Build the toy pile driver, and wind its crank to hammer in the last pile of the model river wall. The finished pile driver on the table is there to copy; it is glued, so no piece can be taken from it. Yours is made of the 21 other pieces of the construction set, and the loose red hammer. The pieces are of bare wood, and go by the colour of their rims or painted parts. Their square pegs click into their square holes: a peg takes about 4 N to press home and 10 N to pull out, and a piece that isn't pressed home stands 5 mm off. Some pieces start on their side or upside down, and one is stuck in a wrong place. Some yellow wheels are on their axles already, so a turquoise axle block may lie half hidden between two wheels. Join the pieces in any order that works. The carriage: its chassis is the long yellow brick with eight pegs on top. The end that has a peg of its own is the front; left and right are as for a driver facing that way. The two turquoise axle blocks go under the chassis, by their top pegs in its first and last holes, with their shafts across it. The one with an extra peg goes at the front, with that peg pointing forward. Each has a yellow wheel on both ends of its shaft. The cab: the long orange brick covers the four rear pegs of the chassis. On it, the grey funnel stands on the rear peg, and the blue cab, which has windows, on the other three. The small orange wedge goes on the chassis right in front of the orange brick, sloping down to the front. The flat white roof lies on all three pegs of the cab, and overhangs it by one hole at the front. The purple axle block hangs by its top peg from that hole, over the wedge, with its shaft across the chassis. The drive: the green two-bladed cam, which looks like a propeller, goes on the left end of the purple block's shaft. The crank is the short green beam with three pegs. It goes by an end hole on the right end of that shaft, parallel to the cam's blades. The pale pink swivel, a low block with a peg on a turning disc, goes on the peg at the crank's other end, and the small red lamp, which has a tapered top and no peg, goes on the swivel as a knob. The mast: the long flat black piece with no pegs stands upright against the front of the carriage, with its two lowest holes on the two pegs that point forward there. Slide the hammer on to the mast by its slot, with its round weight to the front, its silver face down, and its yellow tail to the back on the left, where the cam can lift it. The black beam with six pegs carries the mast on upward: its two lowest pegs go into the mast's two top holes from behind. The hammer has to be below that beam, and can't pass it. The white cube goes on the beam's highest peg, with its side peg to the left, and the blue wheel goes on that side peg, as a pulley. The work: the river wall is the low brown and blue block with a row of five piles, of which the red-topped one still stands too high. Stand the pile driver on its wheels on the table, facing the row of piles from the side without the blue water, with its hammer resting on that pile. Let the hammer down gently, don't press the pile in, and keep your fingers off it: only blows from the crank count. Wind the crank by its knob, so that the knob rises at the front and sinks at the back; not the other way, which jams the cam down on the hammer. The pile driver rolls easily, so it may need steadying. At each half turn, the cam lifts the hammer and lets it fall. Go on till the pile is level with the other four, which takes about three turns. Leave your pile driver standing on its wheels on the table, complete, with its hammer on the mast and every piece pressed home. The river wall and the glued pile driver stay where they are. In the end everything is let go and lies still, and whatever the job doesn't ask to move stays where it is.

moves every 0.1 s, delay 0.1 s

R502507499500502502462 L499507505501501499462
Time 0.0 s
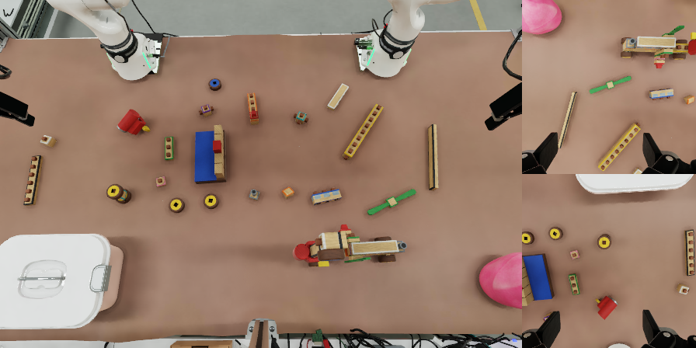C569 R363620330500599512400500502089e358565439 L609614319498600495400498493090e619564440

R504514498500504504462 L498513510501502499462
R506523497500508507463 L496524518503504498464
R508530496499511511478 L494532525503505497480
R507525497499509510494 L495525523502505497494
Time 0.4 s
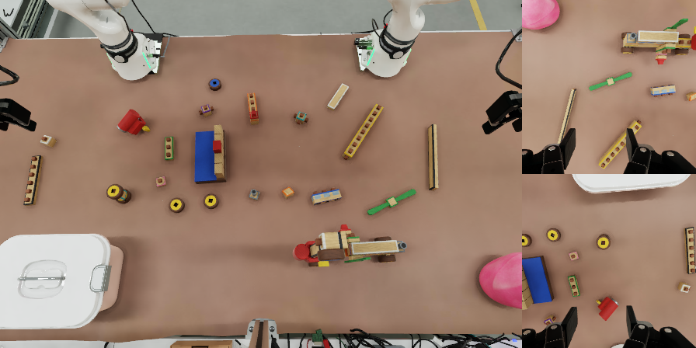C569 R364624330498599513400497506054e359565439 L608619320498600498400498494055e619564440

R508524497499510511500 L496526528501506496500
R507523497498511511500 L497526531501507496500
R506524496498512512500 L498529534502508495500
R507526496497513513500 L498533536502509494500
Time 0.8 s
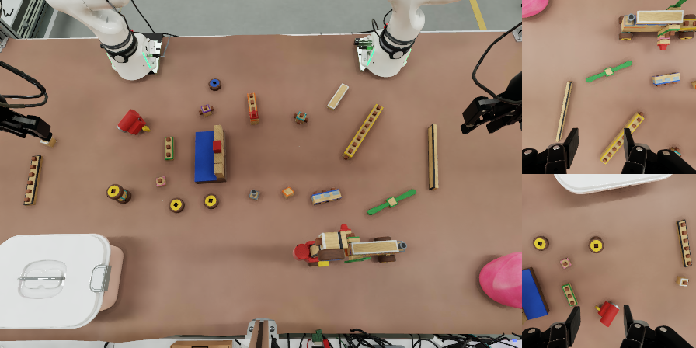C569 R367632329489598514402487518051e361565437 L605630327499600503400499499053e619563444

R508526496497513513500 L498534537503509494500
R508526496496513513500 L498535537503510494500
R505518496497510510500 L500524528501508495500
R505518496496510510500 L500524527501508495500
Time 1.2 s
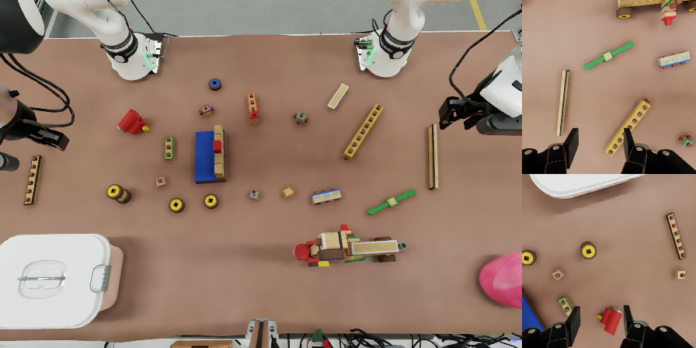C569 R370640328480597514407476530051e362566435 L603641336503600509400502507053e618562448

R505519496496511511500 L500525529501508495500
R507522495495512513500 L499530532502509495500
R506518496496509510500 L500523526501508495500
R507519495496509510500 L500524527501508496500
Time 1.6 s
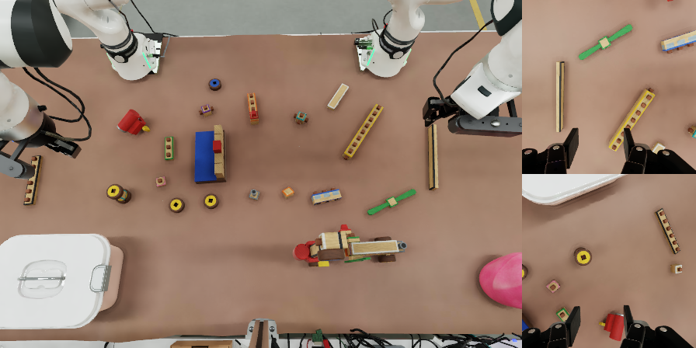C569 R372645327473595514413469539051e364567433 L601649342506599512401504512053e618562451

R506520495495510511500 L500525528502509496500
R506522494494512512500 L499529531503510495500
R506518495495509510500 L501522525501508496500
R507519495495509510500 L500523525501508496500
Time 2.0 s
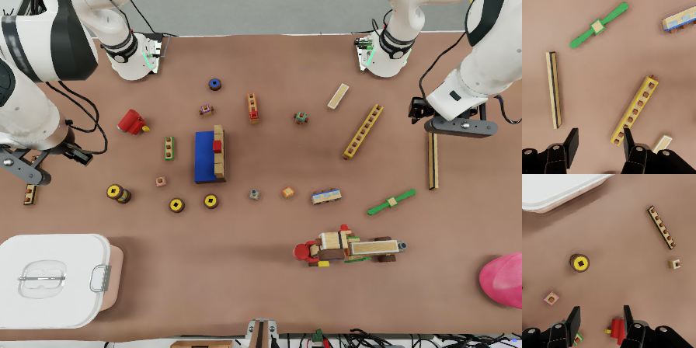C569 R374651326466593514420463548051e366569430 L599658350509598517402505519053e617562452

R507520495494509511500 L500524526501509496500
R508523494493511512500 L500529530502510496500
R506518495494508509500 L501521524501508496500
R507520494493508509500 L500523525502508496500
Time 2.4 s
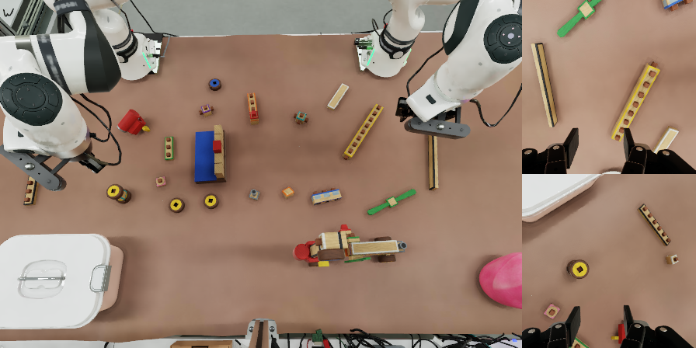C569 R377658326458590514429458557051e368571427 L597668357512597521403506525053e617562453

R506521494493509510500 L500524526502509497500
R507523494492511512500 L499529528503510497500
R506518495493508510500 L501523522502508497500
R507520494493508510500 L501525522502509497500
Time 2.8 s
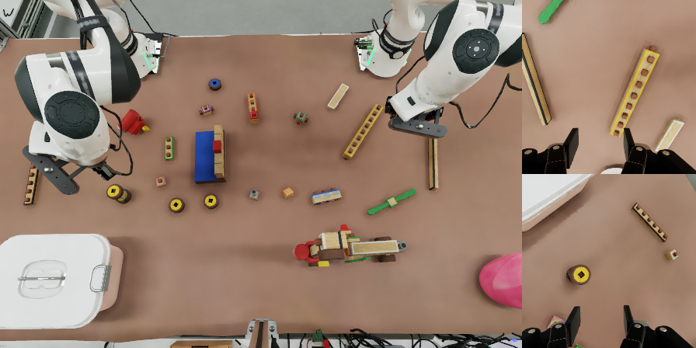C569 R380665325451586514440455566051e371573423 L595677365515596525406506532053e616562453

R507520492492509511500 L500527522503509497500
R508523491491510512500 L499533525504510497500
R507517491493507509500 L500526519503509497500
R507519491493508510500 L499530519504509497500
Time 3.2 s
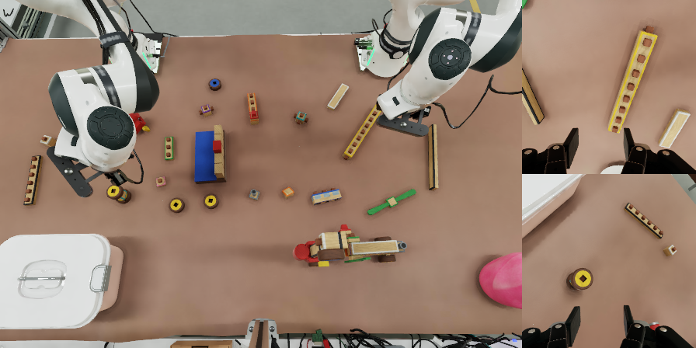C569 R382671325445583514449454573051e374576419 L594684372517594528408506538053e616562453

R506519490491509511500 L499532519505510497500
R506522490490510512500 L498538522507511498500
R505516492493508510500 L499531516505509498500
R505518492492508511500 L500533517506509498500
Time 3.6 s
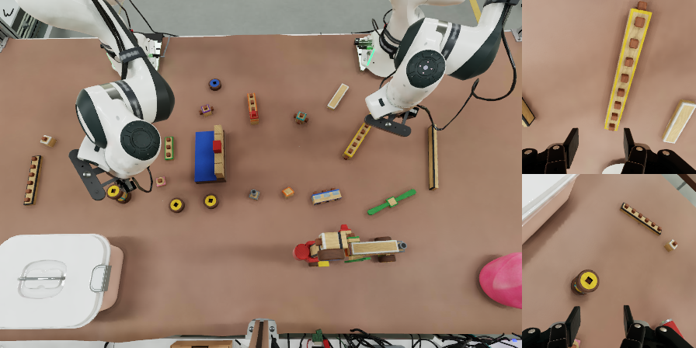C569 R385679324440579513459456580051e378580415 L593693379521592532411505545053e615562450

R504519492491509512500 L501534518507510498500
R504521492490510513500 L501537520508511498500
R506528492488511516500 L504542521508511498500
R508534491486512518500 L506545521509511498500
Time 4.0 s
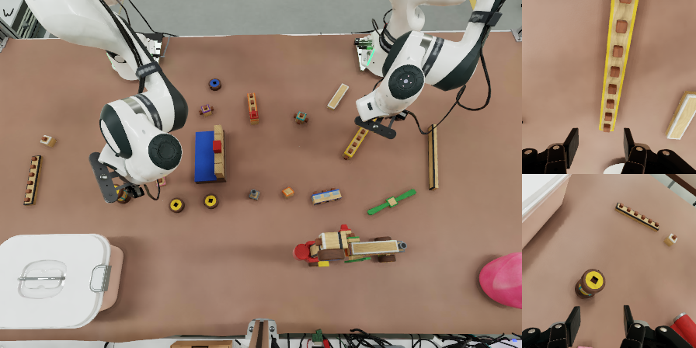C569 R387688323433573512471460587051e383587410 L593704386525589538415502552053e613564443

R508537490485513519500 L508539517506509499500
R508539489484512520500 L509533513504506499500
R505537489483512520500 L507521506501505499500
R503535488482511520500 L506510501500504499500
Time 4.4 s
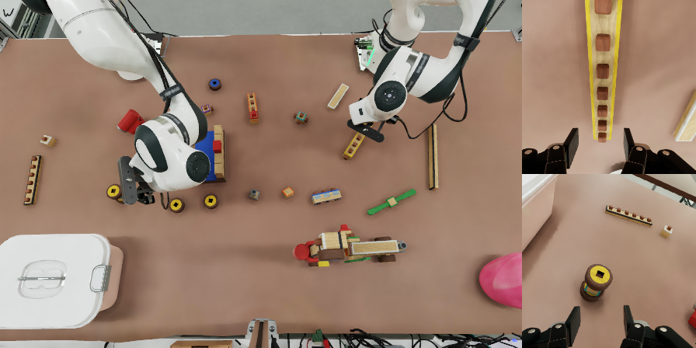C569 R389699322424565512487468594051e390596405 L594713391528586542417499556053e612566436

R499532489481510520500 L505503498499503500500
R497529489481510520500 L505501497
R497517491486507515500 L505501497
R494513491487506514500 L505500498
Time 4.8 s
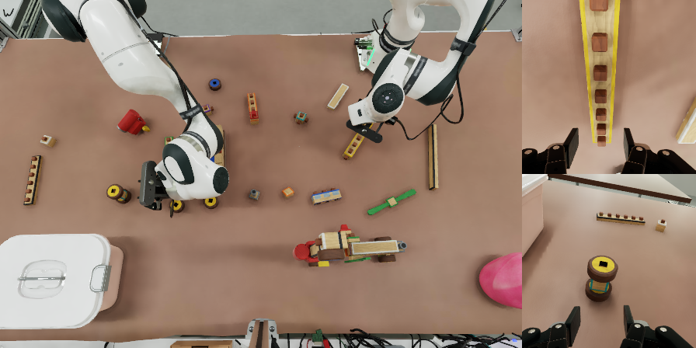C569 R389711321416553511501482598051e398610401 L594715392528586542418499557053e611566434

R491508492487505513500 L505500499
R492503493489504511500 L504500499
R490501495491502510500 L503500500
R489499496492502509500 L502499500
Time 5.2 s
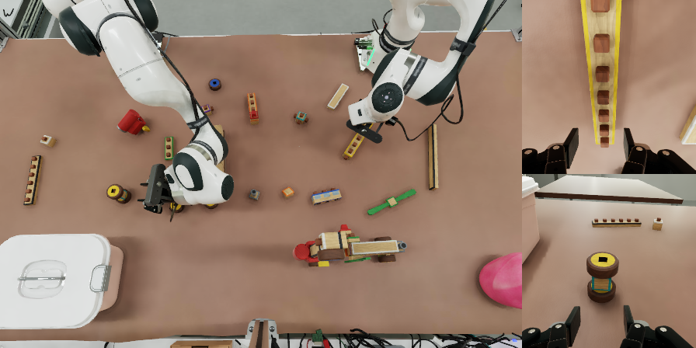C569 R387717320411545510508493599051e402618400 L595715391529586541419499559053e611566434

R490497496493501508500
R490496497495501506500
R490496497496500505500
R490496498497500504500
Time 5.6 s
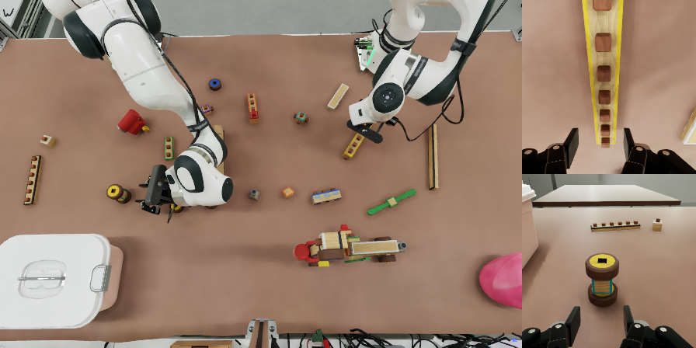C569 R385718320410542510510497599051e402620399 L595716391529586541419499559053e611566434

R489497498497499504500
R488498499497499503500
R490498499498499503500
R492498499498499502500
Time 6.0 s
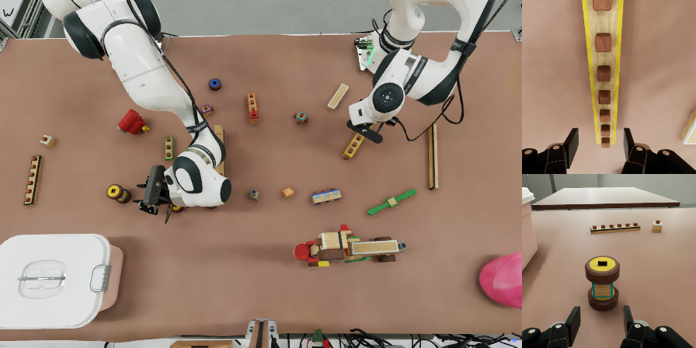C569 R383718320409541510511498599051e402620399 L595715391529586541419499559053e611566434

R494497498498499502500
R495497497498499502500
R495497498498499502500
R495497498498499502500
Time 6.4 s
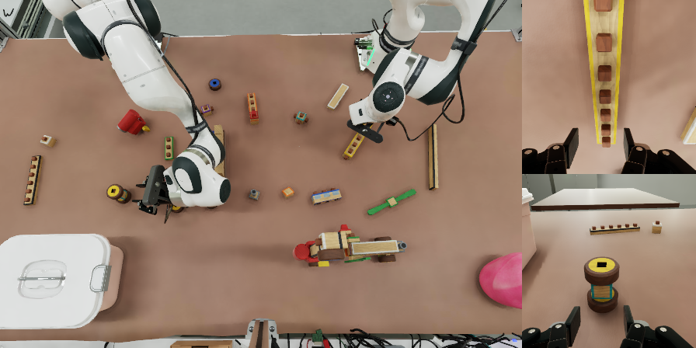C569 R382718320409540510511498599051e402620399 L595715391529587541419500559053e612566434

R496498498
R498498499
hold
hold
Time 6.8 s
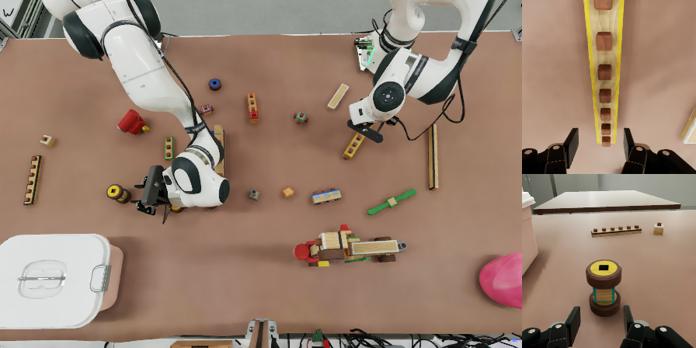C569 R381718320408539510510499599051e402620399 L595715391529587541419500559053e612566435

R501498500
R501498501
hold
hold
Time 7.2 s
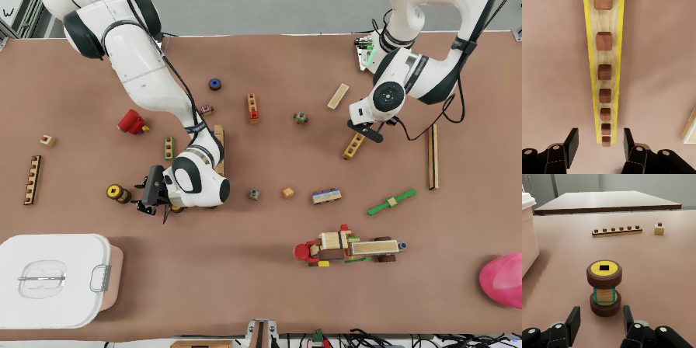C569 R381718320408539509510500600051e402620399 L595715391529587541419500559053e612566435

hold
hold
hold
hold
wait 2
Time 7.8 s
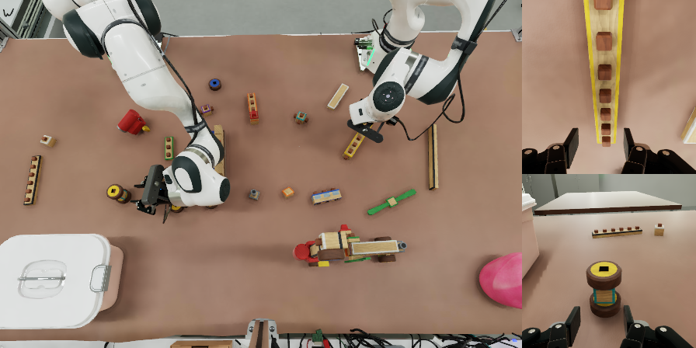C569 R381717320408539509510500600051e402620399 L595715391529587541419500559053e612566435

hold
hold
L500504503500500499512
L501508505500500499512
R495503500500500499512 L501513509500500499511
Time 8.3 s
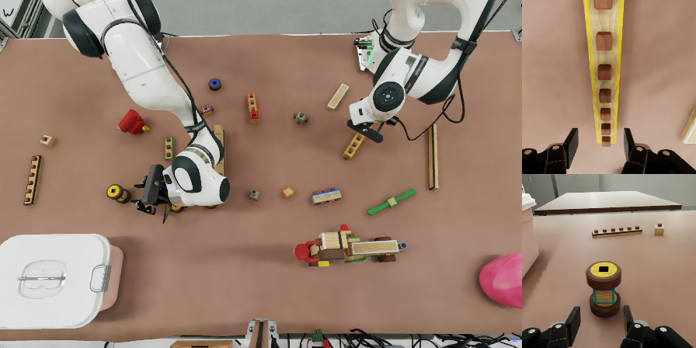C569 R381717320408539509510500600051e402620399 L596715392529586541419499559064e612566435

R489505501500501499512 L501518511
R481507502500502499512 L502523512
R476508503 L503525511
R479507502 L502522508
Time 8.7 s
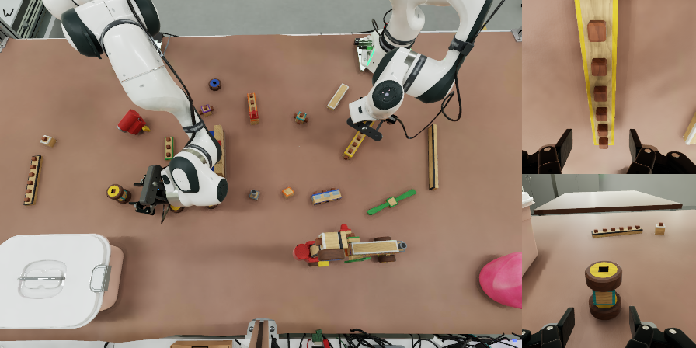C569 R379719320408539509510500600063e402619399 L596718395529587540420499559064e612566434

R481506502 L502521506
R485505502 L502520503
R487504502 L502519502
R488503501 L502518502
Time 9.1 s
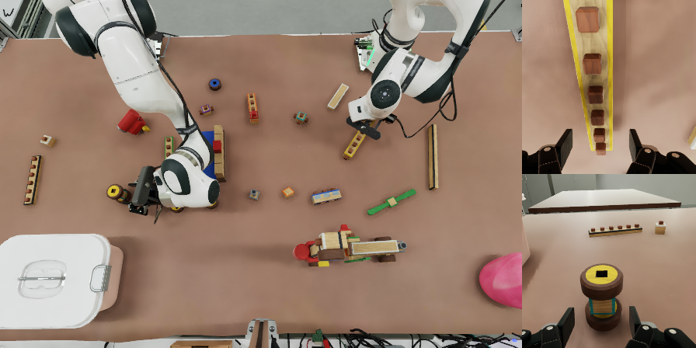C569 R373721321409540511511500599063e400618398 L597722397529587540420499560064e611567433

R491502500 L502516501
R492502500 L502515501
R492502500 L503515501
R491502500 L503516501
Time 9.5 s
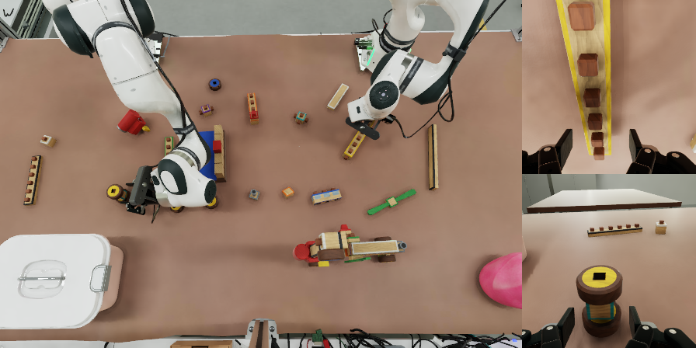C569 R371722322409539511511500599063e399617398 L598723398530587540420499560064e611567432

R491502499 L503515500
R492501499e501500501 L503515500
R494501498e502500501 L502514500
R496500499 L502513500
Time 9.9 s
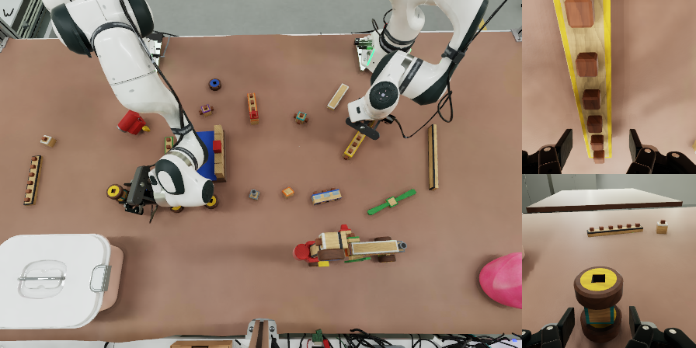C569 R368723321409540510511500599063e399617398 L598725398530587540420499560064e611567431

L501512499
R502499502 L501511499
R503499502 L501510498
R503499501 L501510498
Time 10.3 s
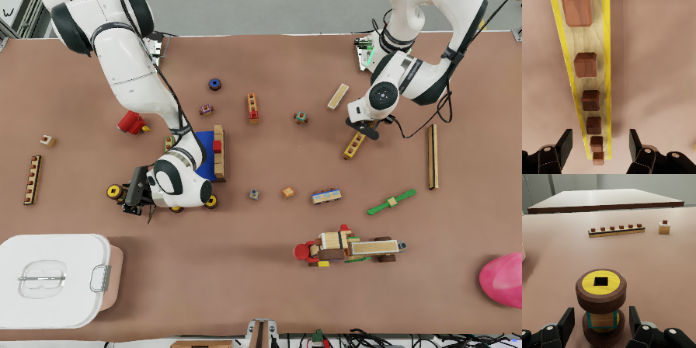C569 R367723321409539510511500599063e399617398 L598725399530587540420500560064e611568430

R502500502 L501510499
R501500502 L500507499
R501501502 L499504498
R501501502 L499501497
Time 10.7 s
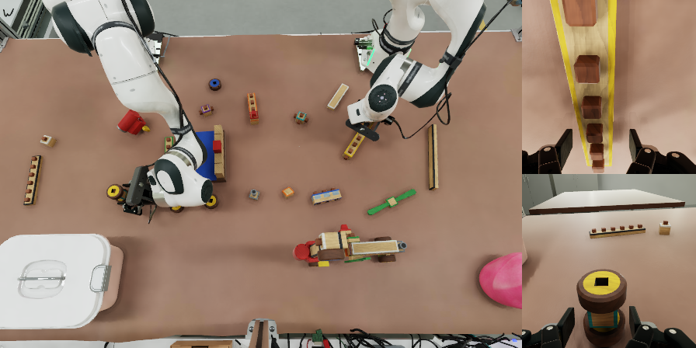C569 R368723321408539509510501599063e399617399 L599728399530586541419500559064e611569428

R501501502 L499498496
R501501501 L500497498
L500497499
L501498501
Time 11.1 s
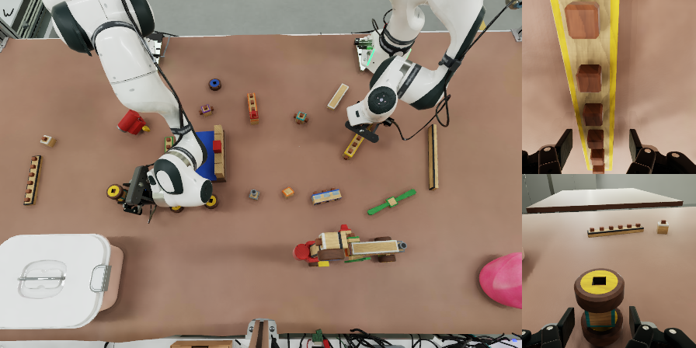C569 R368723322409540510511500599063e399616399 L598728398529587541419500559064e611569427

L501498501
L501498502
L501498502
L501498502
L501498501
L501498501
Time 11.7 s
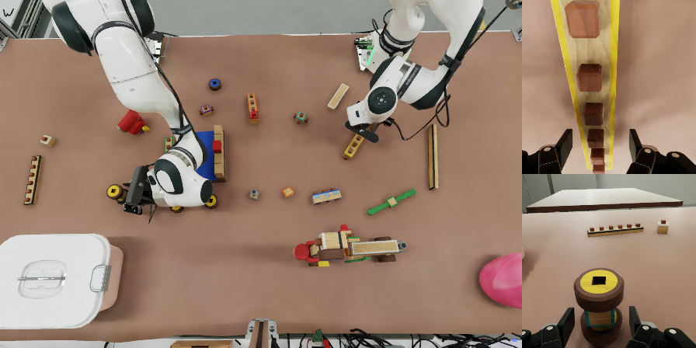C569 R368723322409540510511500599063e399616399 L598728398530586541419500559064e611569427

hold
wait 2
R500500499499500501460 L500498500500500500460
R500500499499500501460 L500498500500500500460
R500500499499500500460 L500498500500500500460
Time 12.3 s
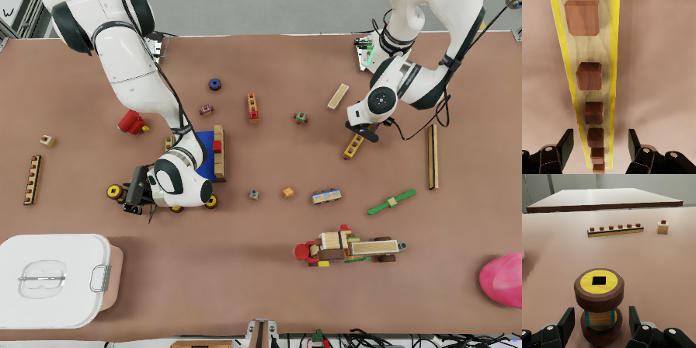C569 R368723322409540510511500599055e399616399 L598728398530586541419500559055e611569427

R500501499500501500460 L500498500500500501460
R499501500500501500468 L500499499500500501469
R499501500500501500469 L500499499500500501468
R500501500500501500469 L500499499500500501468
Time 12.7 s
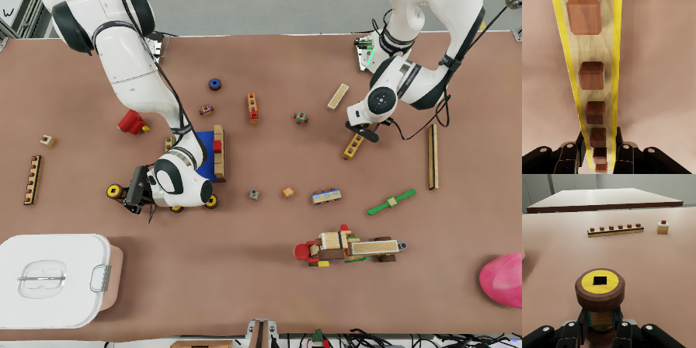C569 R368723322409540510511500599031e400616399 L599728398530586541419500559033e611569427

L500499499
L500499500
L500499500
hold
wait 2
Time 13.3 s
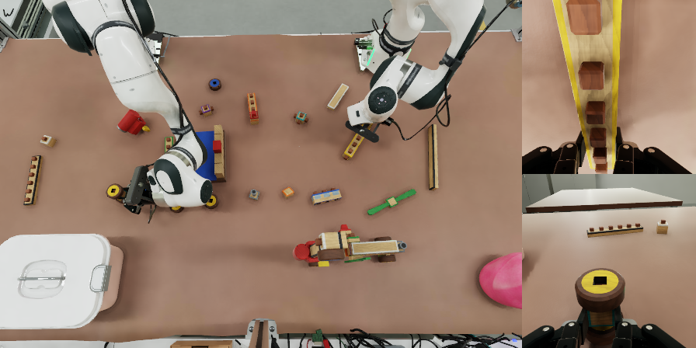C569 R368723322409540511512500599031e399616399 L599728398530586541419500559033e611569427

hold
hold
L499500502
L499500502
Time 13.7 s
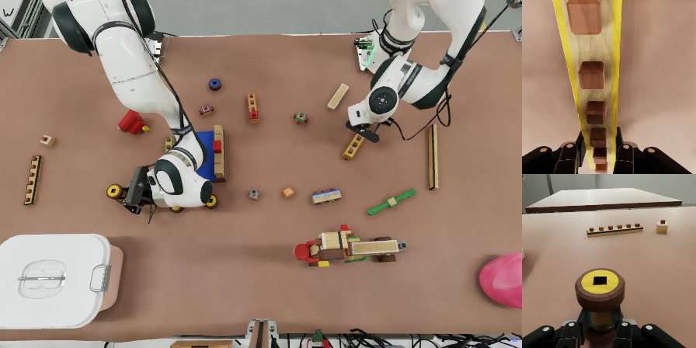C569 R368723321409540511512500599031e400617399 L599728398530586541419500559033e611569427

L499500502
L499500502
hold
hold
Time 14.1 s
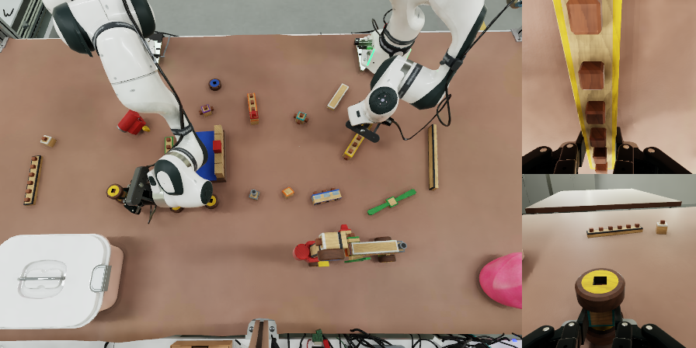C569 R368723321409539511512500599031e400617399 L599728398529586541419500559033e611569427

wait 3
R500496500 L499495499
R500492500 L499491500
R500483500 L499482500
R500475500 L500475501
R500469501501497499490 L500472501501502500490
